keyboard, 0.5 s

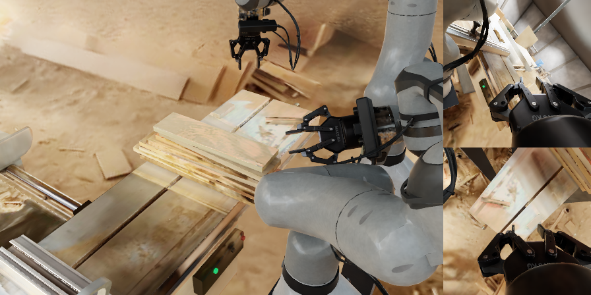R 99 665 1399, 1 99 -13, -99 -1 -17, 62. L 162 565 793, -96 26 7, -15 -72 67, 39. Camera 866, 0 59 81, 100 0 0

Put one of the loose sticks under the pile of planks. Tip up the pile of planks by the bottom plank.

R> a32 f59 w35 k20 e24 j1 L> d76 f106 w38 k23 e25 j10 x1
